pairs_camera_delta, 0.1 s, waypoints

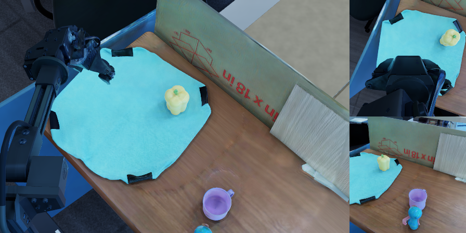R -147 -84 824, 16 19 97, 90 38 -22, 52. Camera 830, 0 -48 -88

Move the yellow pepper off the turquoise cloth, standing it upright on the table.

position x=+15 y=+0 z=+0 rotation rx=-1.8 ry=-3.1 rz=-6.5
